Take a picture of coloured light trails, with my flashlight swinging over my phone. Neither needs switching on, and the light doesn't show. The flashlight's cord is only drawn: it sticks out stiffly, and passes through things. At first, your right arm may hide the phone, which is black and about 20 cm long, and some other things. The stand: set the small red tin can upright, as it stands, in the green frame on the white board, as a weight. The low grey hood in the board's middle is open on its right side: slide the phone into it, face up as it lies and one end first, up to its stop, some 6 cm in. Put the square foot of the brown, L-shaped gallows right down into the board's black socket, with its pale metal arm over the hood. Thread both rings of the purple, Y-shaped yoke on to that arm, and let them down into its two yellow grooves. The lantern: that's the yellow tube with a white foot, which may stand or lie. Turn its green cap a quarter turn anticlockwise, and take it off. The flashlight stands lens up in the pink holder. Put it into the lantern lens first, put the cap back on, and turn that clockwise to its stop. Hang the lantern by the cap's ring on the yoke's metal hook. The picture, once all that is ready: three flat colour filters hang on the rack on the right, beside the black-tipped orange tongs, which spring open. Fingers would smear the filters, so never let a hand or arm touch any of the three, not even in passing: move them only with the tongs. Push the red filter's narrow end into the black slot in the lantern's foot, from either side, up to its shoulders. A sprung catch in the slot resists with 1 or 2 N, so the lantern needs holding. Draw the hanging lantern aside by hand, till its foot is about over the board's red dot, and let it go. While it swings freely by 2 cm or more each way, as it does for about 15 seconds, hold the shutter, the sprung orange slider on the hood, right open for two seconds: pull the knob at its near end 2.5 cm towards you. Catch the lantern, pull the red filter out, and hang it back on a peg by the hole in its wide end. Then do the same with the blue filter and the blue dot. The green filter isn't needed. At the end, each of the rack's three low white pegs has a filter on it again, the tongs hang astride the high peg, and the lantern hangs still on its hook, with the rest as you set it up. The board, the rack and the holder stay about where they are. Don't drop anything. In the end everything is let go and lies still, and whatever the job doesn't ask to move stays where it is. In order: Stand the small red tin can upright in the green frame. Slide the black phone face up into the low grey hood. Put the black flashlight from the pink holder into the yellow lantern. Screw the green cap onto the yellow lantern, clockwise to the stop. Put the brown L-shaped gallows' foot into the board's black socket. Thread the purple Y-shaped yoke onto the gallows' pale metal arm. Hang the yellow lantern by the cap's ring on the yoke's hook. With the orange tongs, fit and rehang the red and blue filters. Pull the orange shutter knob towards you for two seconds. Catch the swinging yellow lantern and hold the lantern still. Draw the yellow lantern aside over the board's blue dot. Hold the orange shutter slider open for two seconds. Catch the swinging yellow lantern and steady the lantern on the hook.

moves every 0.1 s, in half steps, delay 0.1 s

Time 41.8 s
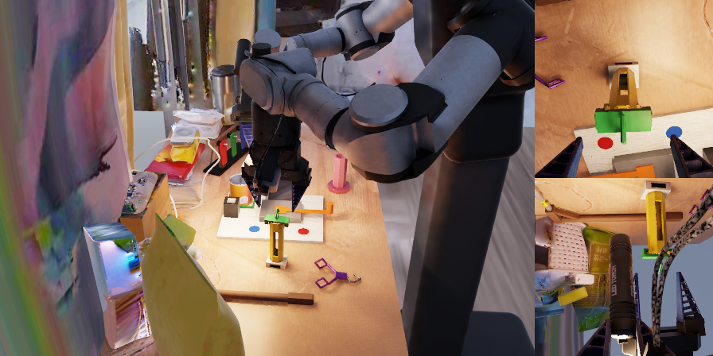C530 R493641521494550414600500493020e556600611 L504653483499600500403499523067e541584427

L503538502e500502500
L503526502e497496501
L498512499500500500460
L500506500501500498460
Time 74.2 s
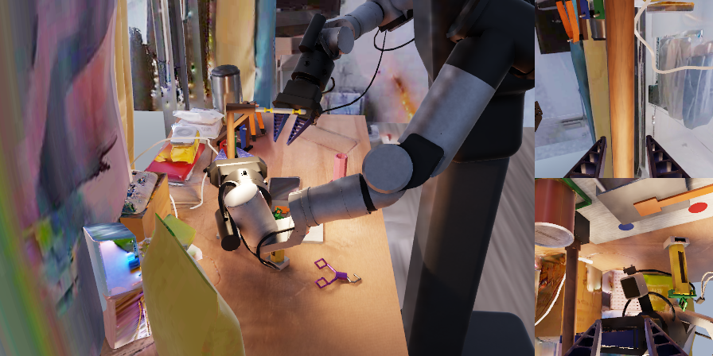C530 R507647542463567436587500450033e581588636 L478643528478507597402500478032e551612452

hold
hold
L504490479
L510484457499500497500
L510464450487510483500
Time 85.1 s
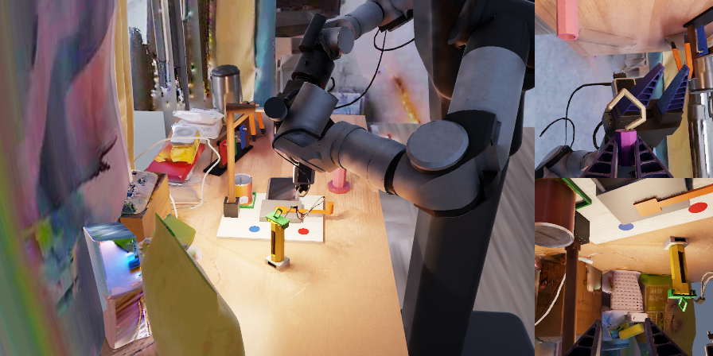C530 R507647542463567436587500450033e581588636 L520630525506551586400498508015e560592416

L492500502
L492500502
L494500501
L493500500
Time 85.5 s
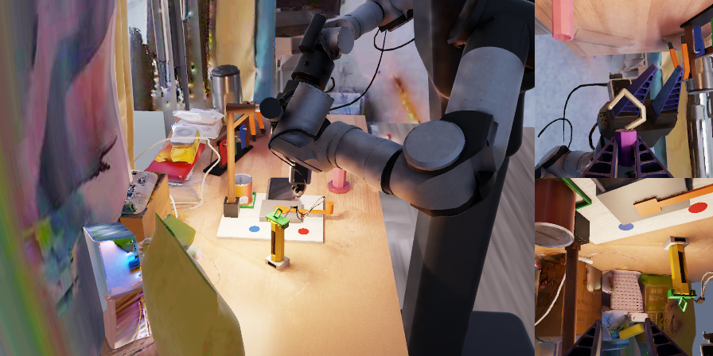C530 R507647542463567436587500450033e581588636 L518630525506551586400498508015e559592417

L492500502
L490500501
L493500500
L493500500
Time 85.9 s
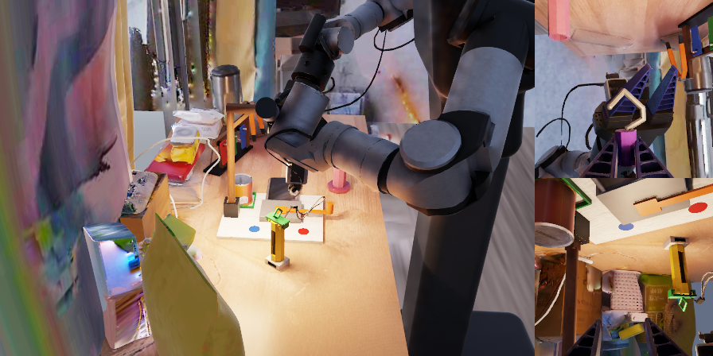C530 R507647542463567436587500450033e581588636 L516630525506551586400498508015e558592417

L492500502
L489500503
L494500501
L494500501
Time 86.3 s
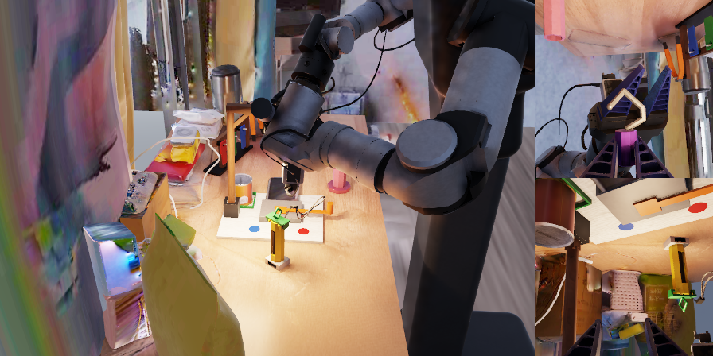C530 R507647542463567436587500450033e581588636 L514630526506551586400498508015e557592418

L493500500
L490498501
L492500502
L492500502
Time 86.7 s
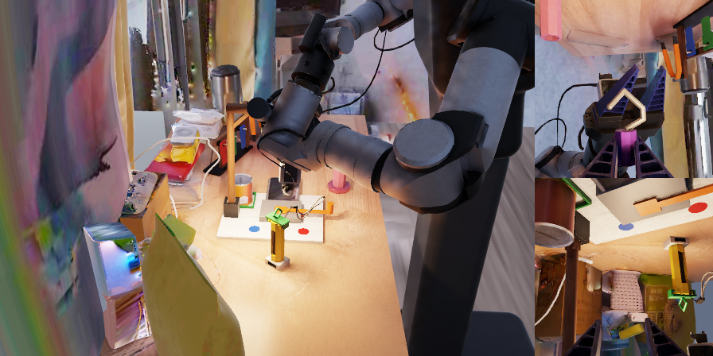C530 R507647542463567436587500450033e581588636 L513630526506551586400498508015e556592419

L492500502
L490500501
L494500501
L494500501
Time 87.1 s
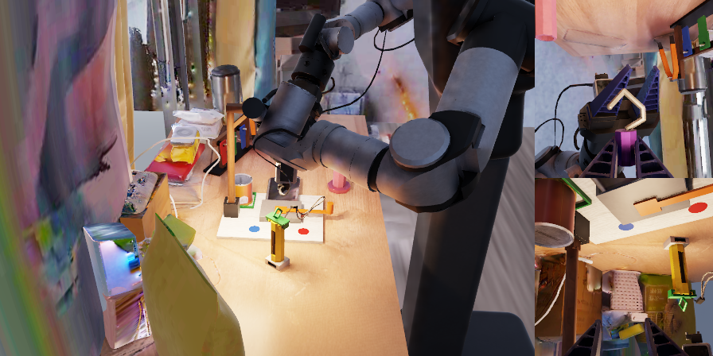C530 R507647542463567436587500450033e581588636 L511630526506551586400498508015e555593420

L492500502
L490500501
L493500500
L493500500
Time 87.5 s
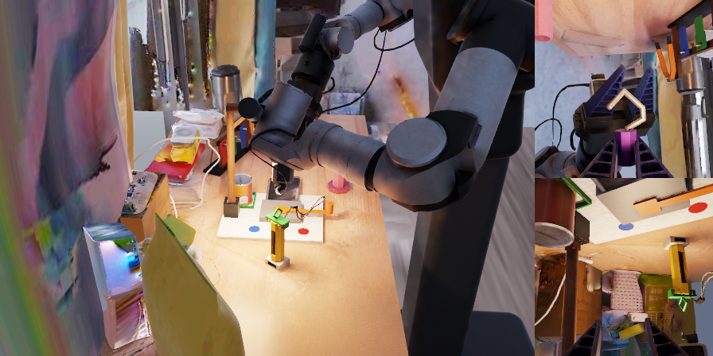C530 R507647542463567436587500450033e581588636 L509630526506551586400498508015e554593421

L492500502
L494500501
L497506501
L500510500
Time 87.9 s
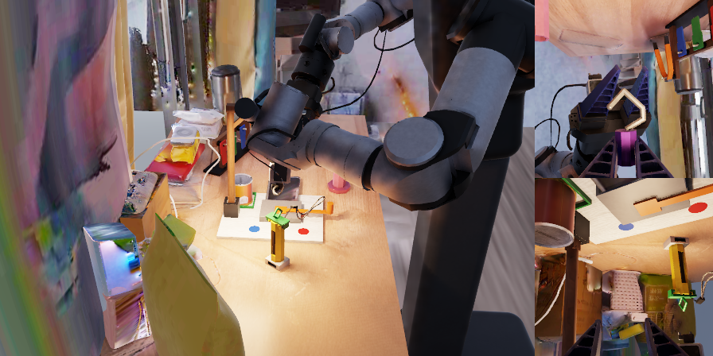C530 R507647542463567436587500450033e581588636 L508630526506551586400498508015e553593422

L500506500
L500506500
L500506500
L502504501
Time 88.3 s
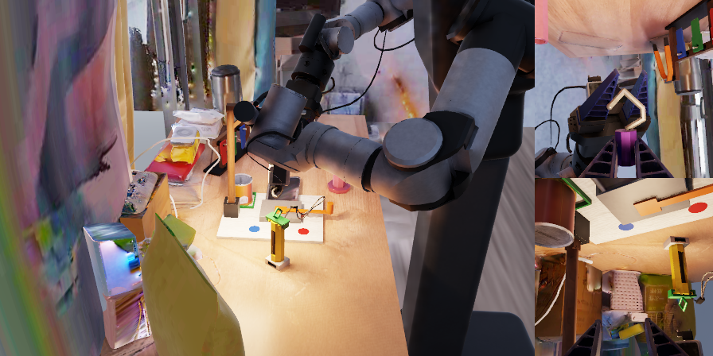C530 R507647542463567436587500450033e581588636 L507631526506551586400498508015e553593422

hold
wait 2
L502502501498500499514
L502502501498500499514
L501502498500500500511
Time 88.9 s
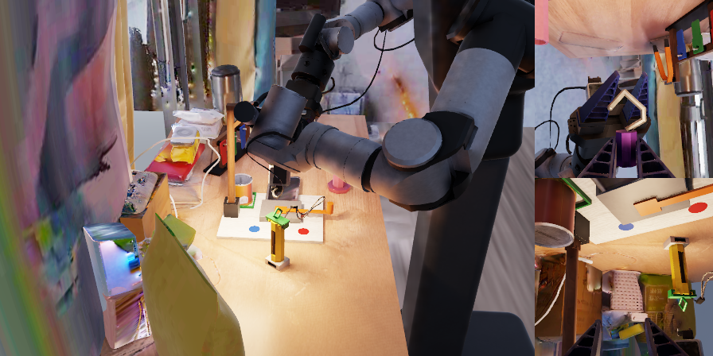C530 R507647542463567436587500450033e581588636 L508631526506551586400499508016e553594422

hold
hold
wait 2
L498486477499500502500
L497474456498500503500
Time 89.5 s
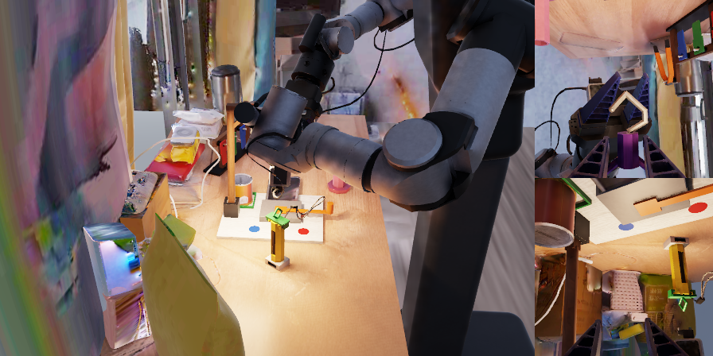C530 R507647542463567436587500450033e581588636 L508631526506551586400499508027e554593421

L497482444488500528500
L500496443479500548500
L508500446476500561506
L511504448475500567506
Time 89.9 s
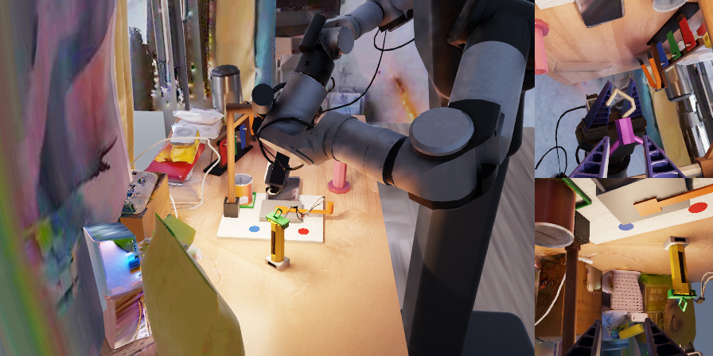C530 R507647542463567436587500450033e581588636 L506629514491560580404475508029e560585412

L515508450474504568506
L515510450473506566500
L515512450474510564500e575476474
L514514452476512565500e584498482
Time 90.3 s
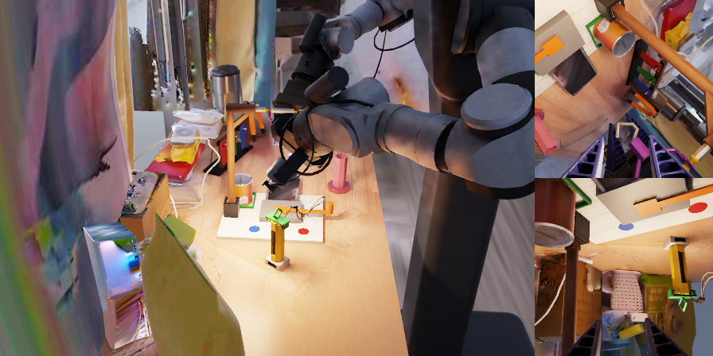C530 R507647542463567436587500450033e581588636 L506631502460562568429433520035e574575403

L508518449477514563505
L510520450475516562505
L508526449476520561505
L507528450478526557500
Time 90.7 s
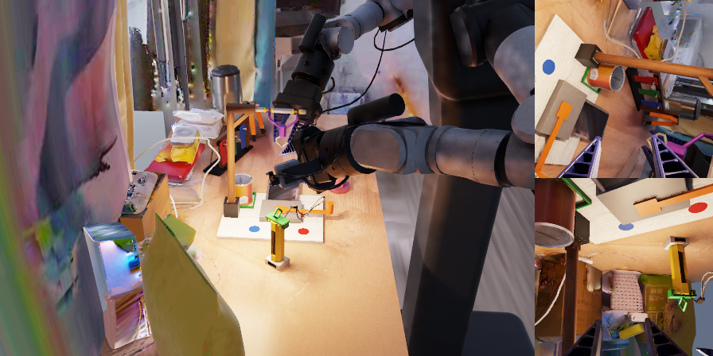C530 R507647542463567436587500450033e581588636 L508633492440549564473413541040e589574400

L505534451476532553500
L504538455475536551500
L501538461475544548500
L502540463472548544500
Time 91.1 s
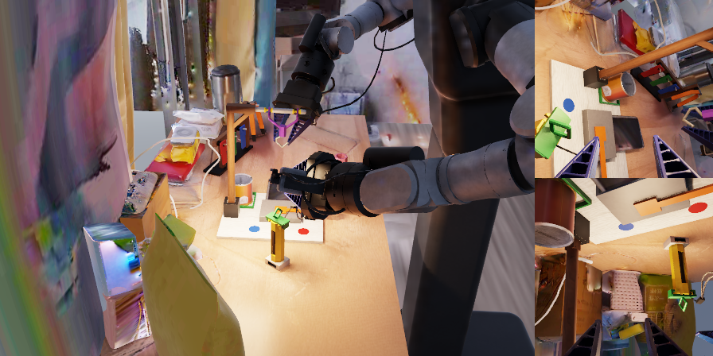C530 R507647542463567436587500450033e581588636 L509639484441535573521419555042e588570400

L499540464471550546505
L499540464472550544505
L493546470476550546505
L490550475479548548500
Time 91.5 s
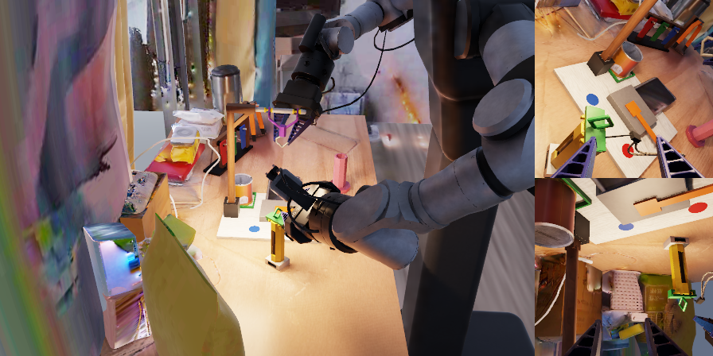C530 R507647542463567436587500450033e581588636 L510647478460533586566445552047e578573402

L486562482483546550500
L482572487484546552500
L479570492489540545500
L478562493492532540500
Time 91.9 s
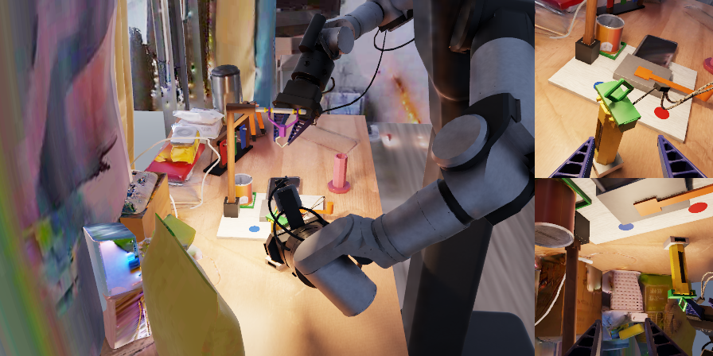C530 R507647542463567436587500450033e581588636 L509660475480532593595481527049e569587409

L484544495495520527500
L489528495495512516500
L493512496497506508500
L496504500
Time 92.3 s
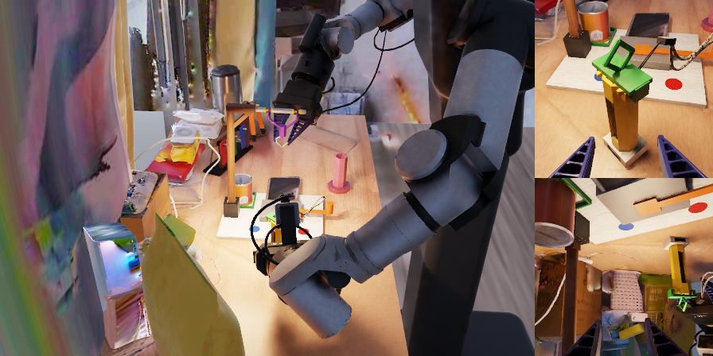C530 R507647542463567436587500450033e581588636 L506667474488533594599500513049e561596419

hold
hold
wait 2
L497504520504502500500
L496508537509502501500
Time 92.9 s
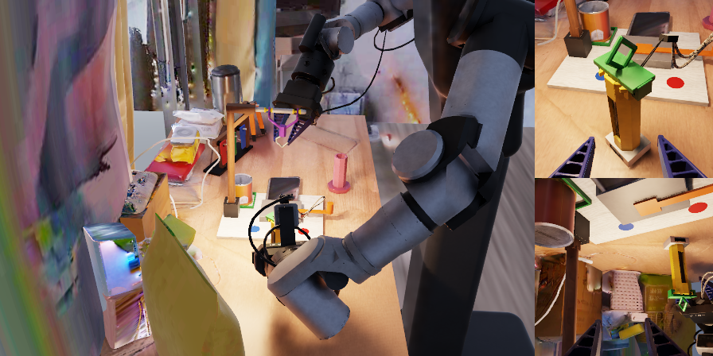C530 R507647542463567436587500450033e581588636 L506668475488532594599500512049e559597421

L495512546510502499500
L493512541510502499500
L494508532506502501500
L495506520
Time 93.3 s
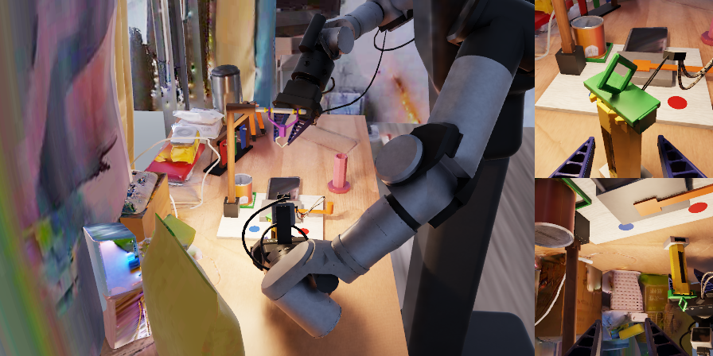C530 R507647542463567436587500450033e581588636 L505670484490525596599500510049e556602429

L497504508500500500460
L501502506501502498460e492502509
L500502500500500500465
L498502499500500500473
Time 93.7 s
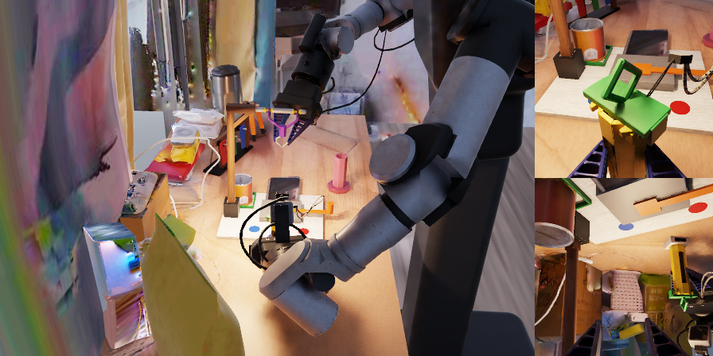C530 R507647542463567436587500450033e581588636 L505670486491524597600500510028e554603431

L500500500500500500473
L500502500500500500473
hold
hold
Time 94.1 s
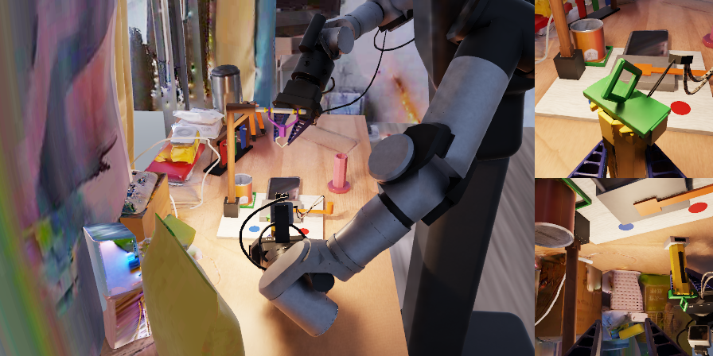C530 R507647542463567436587500450033e581588636 L505670486491524597600500510028e554603432

hold
hold
R496498514509492513500 L500482500
R494494529518484528500 L500462500
R489488552533474549506 L504444509500496500490
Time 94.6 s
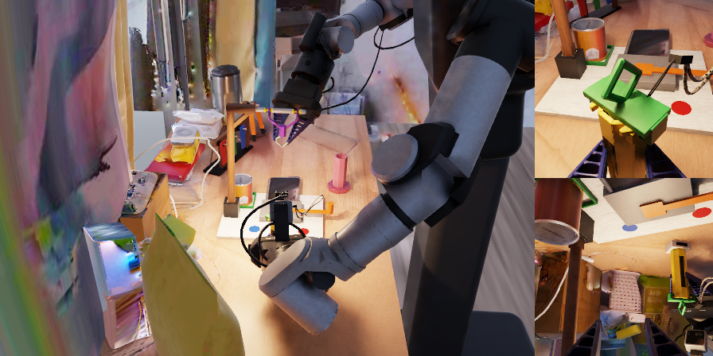C530 R506646543462567436588505452033e581587637 L504670486490525596599499510028e555603430

R488484565542466564506 L508440521499492497490
R490484562543462567506 L521452542500484493490
R492488554544458565500 L528466557499476487490
R495492542546452562500 L536474567498472485490
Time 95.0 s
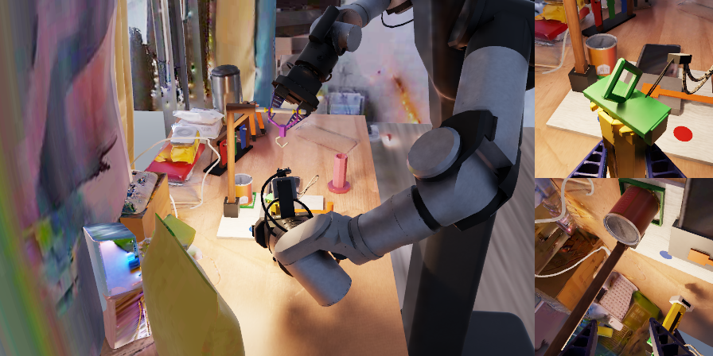C530 R503643556445562444580559487040e585576642 L505660490480528594598496522028e565593414

R496492533547450557500 L532472565497470486490
R495492527547448557500 L533472568498470485490
R497494524546446555500 L533474568498470485490
R498494522546446555505 L531474567497470486490
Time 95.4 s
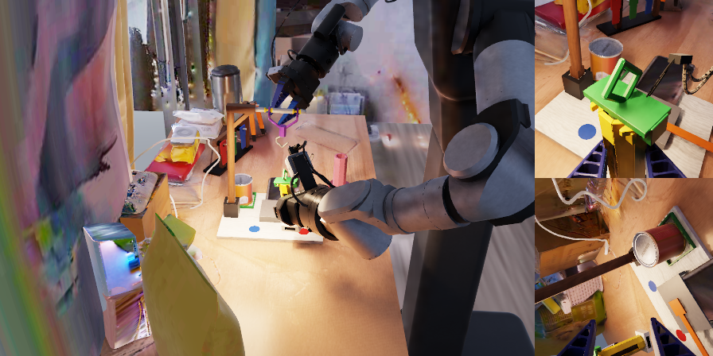C530 R502640562440556442542583537041e583565644 L510657502462536585589487545028e575588408

R494494525548444556505 L532474565497470486490
R497494524548444556500e477456495 L530474568500474486490
R495492523549446557500 L529476567500476486490
R497494524548446556500 L520478567500486488490
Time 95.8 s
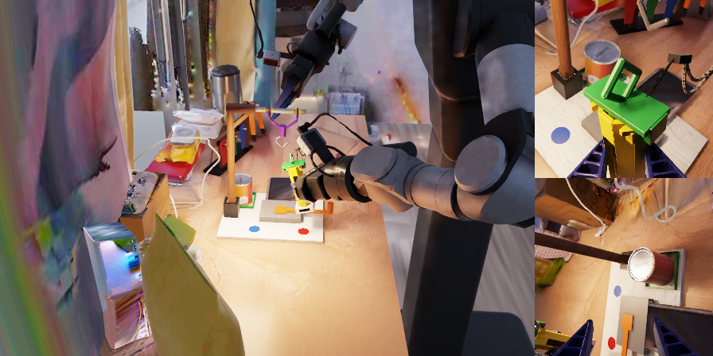C530 R501639566443552436484569571045e577555644 L515654514448543574575481564028e579593409

R495494523546444555500 L517480567501496491490
R493496531545442549500 L507486549500500496490
R492498532544440546500 L507488535502502497490
R485500543543436544506 L502494515
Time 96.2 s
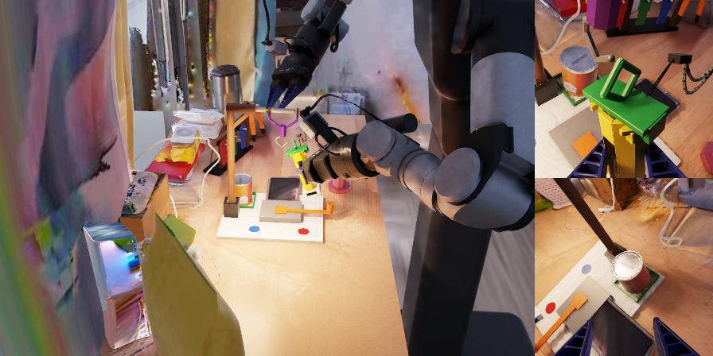C530 R501638570450553431438533571045e575550643 L518651524447547571571477567028e575599415

R486504545542434538506 L502494508e507508504
R481506554541430533505 L501496503e511506502
R479508556541426528500 L500496500
R473510566543424522500 L499494502
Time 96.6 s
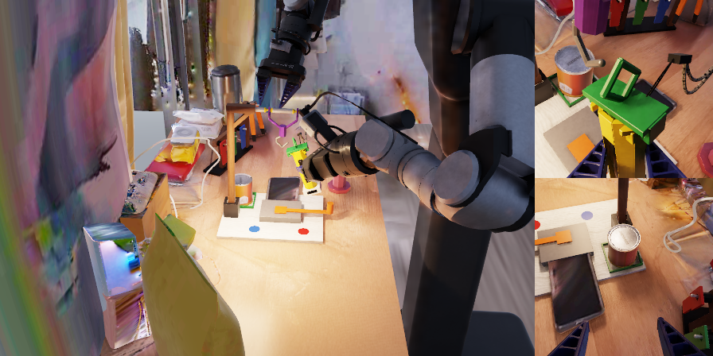C530 R499639580473565429404490527051e568547639 L518651526448547571571477567028e575600416

R471512569543424518500e437524465 L501496503
R467514576545424514500e434528459 L501496503
R466512573544424513500 L499496502
R464510572544424513506 L500496500
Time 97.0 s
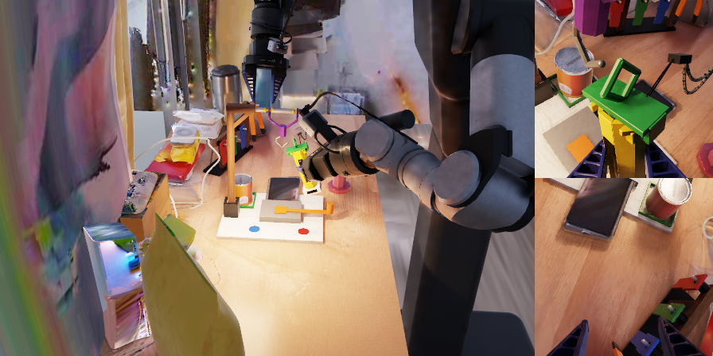C530 R495643595503584446409480463052e555550631 L518651526448547571571477567028e576600416

R466512573544424513506 L500496500
R474512564539436510505 L499496502
R478508554532446508500 L501496503
R485504535522462507500 L501496503
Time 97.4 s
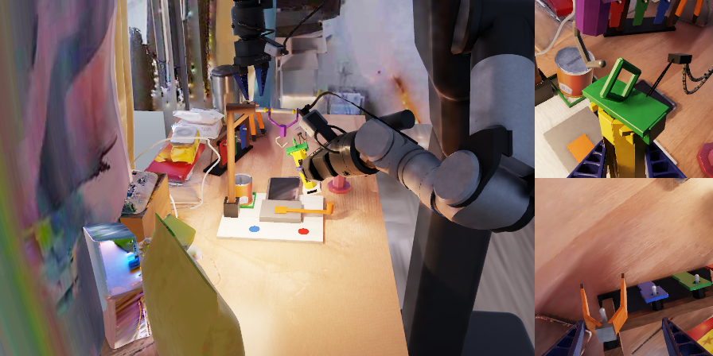C530 R490646609515597479442491419058e544552621 L518651526448547571571477567028e576600416

R492502521514478504500 L499496502
R496502510506490501500 L500496500
Re500510500 L502496501
Re501510503 L501496503
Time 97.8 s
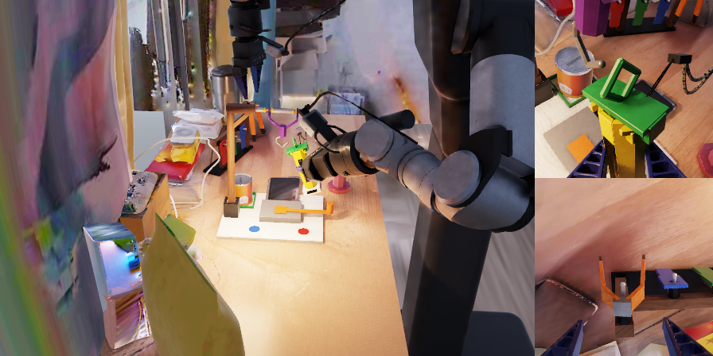C530 R488646613515598490455497411059e543551619 L518651526448547571571477567028e576600416

L499496502
L501496503
L501496503
L499496502
L500496500
L500496500
L499496502
L501496503
L501496503
L501496503
L500496500
L502496501
L500496500
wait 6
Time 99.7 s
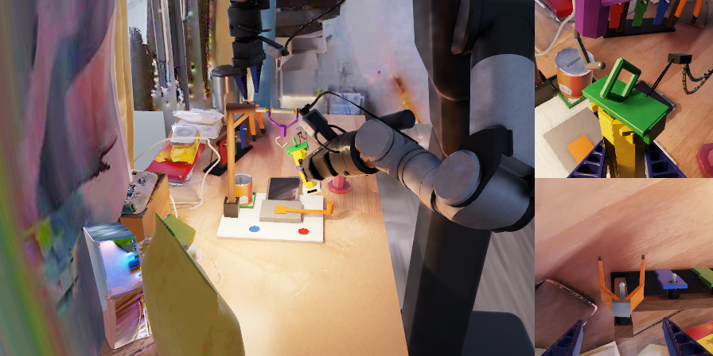C530 R488646613515598489455497411059e543552620 L518651526448547571571477567028e575600416

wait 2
L493502500
L486504500
L479506499497498501490
L479506499
L483508501498500503490
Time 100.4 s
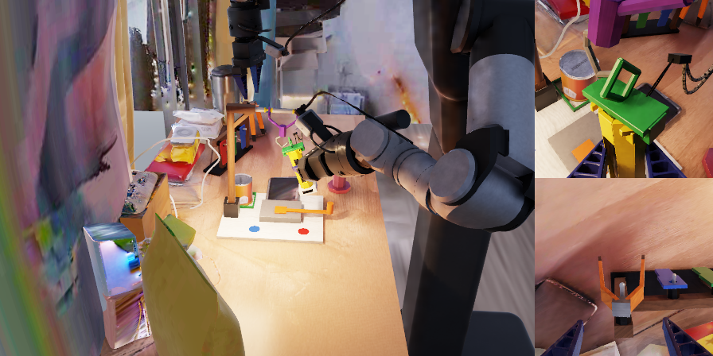C530 R488646613515598489455497411059e543552620 L515651526448547571570477567028e574600416

L486510500500500507490
L487512501501500510490
L487514499499500509490
L482512498500500519490
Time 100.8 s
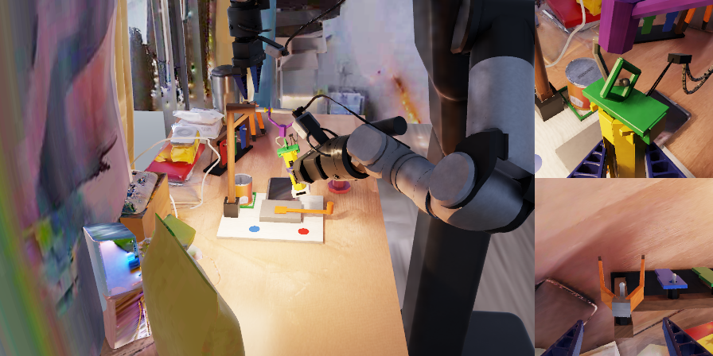C530 R488646613515598489455497411059e543552620 L512652526445544571572481567028e576603418

L477510500503498530490
L480516497504498528490
L480516497502498527490
L484514495500498519490
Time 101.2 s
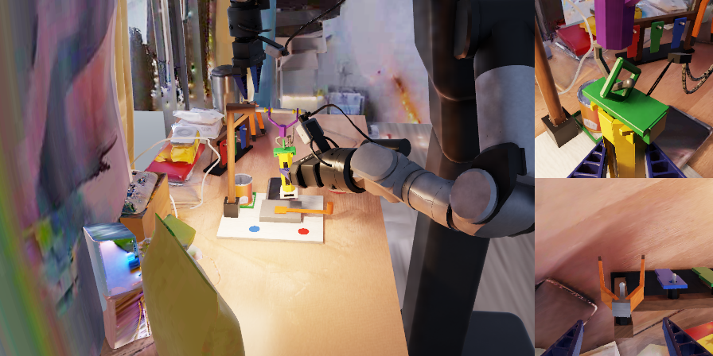C530 R488646613515598489455497411059e543552620 L508653527438530572575495566028e585609423

L490512496500498512490
L492506497500498507490
L498504499
hold
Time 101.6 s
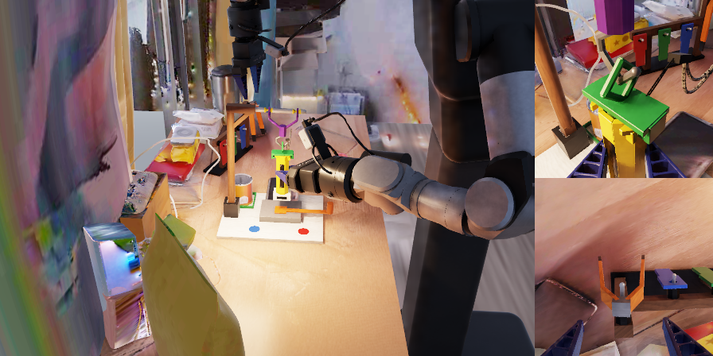C530 R488646613515598489455497411059e543552620 L506655527435525572574501567028e591613428

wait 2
R504520498
R508542495499498502500
R510552492
R511552490
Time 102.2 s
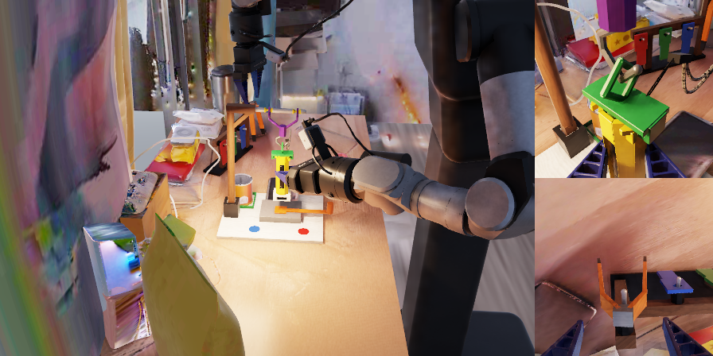C530 R488650613514598489455496411059e543554620 L506655527435525572574501567028e592613428

R508550491
R509548494
R508536495
R505524496
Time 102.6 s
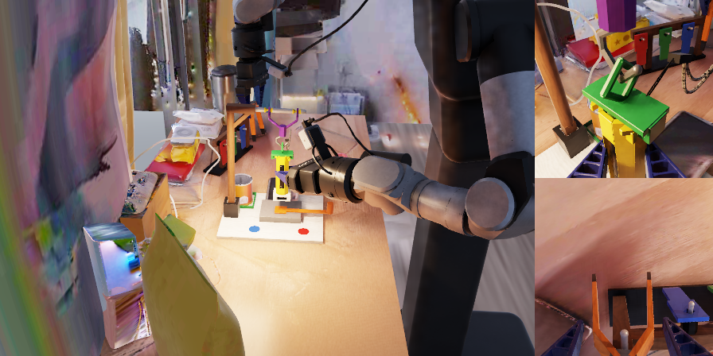C530 R490659612514598489455496411059e543559619 L506655527435525572574501567028e592613428

R501512498500498500479
R501506498500498500479
R501504498500498500488
R499504497e503512502
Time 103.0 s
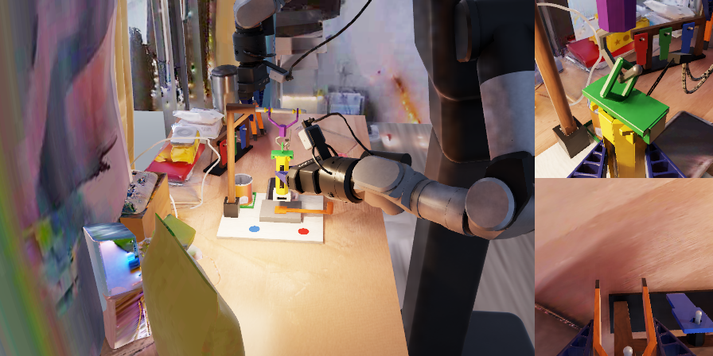C530 R490662612514598489456496410041e543560619 L506655527435525572574501567028e592613428

R499502497e503510502
R500500493
R500502496
R500502496
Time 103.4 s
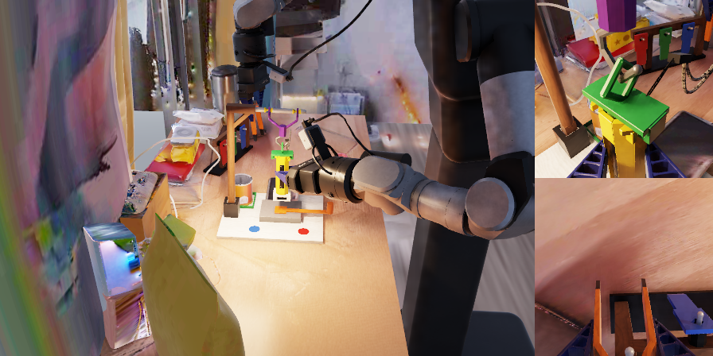C530 R490663612514598489456497410040e543561620 L506655527435525572574501567028e592613428

R500500496
R500500496
R500502496
R500502496
R500502496
R500500496
R500500496
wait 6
R504492498
R510482495
R526474488
R542474479
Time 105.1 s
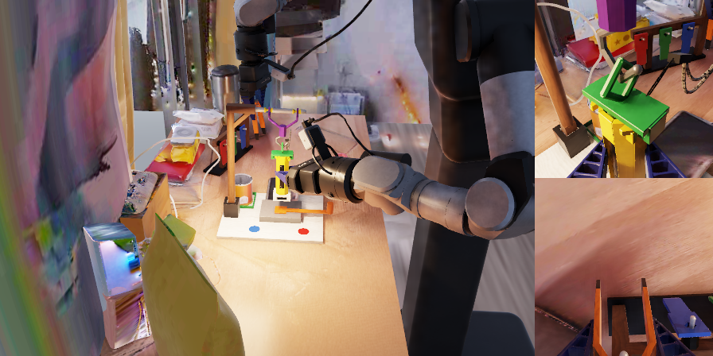C530 R492660610514598489456496410040e544559621 L506655527435525572574501567028e592613428

R519460458506498509500
R488444440512498519500
R464434421514496527500
R459436422515498528500
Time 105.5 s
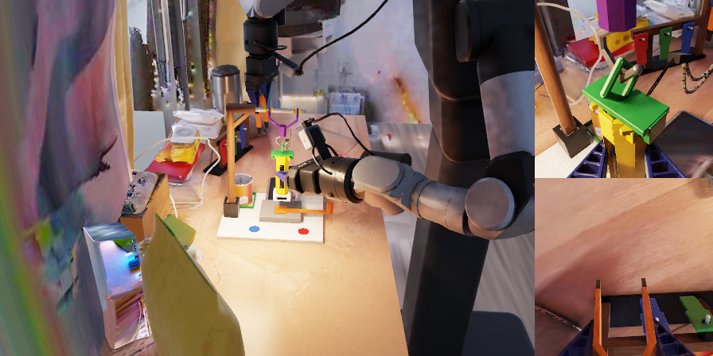C530 R494653603507600493455497411040e548550625 L506655527435525572574501567028e592613428

R454452415516496531500e479480473
R450472410518496532500e466498460
R454496408517498529500
R452508414517498529500
